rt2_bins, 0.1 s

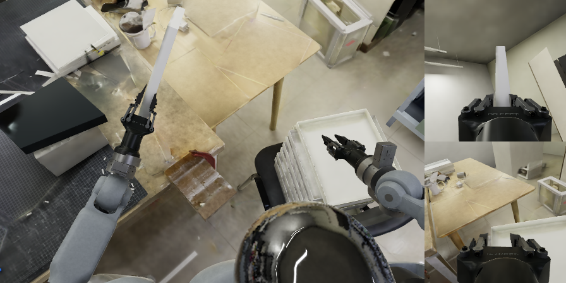R 476 -308 184, 82 18 -54, 9 -98 -19, 42. L 569 214 346, 84 -39 37, -28 -91 -31, 28. Camera -25 89 1115, 48 -3 -88, -7 -100 0

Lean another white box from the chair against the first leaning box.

0 123 129 126 126 129 128 148 131 140 130 120 136 130 255
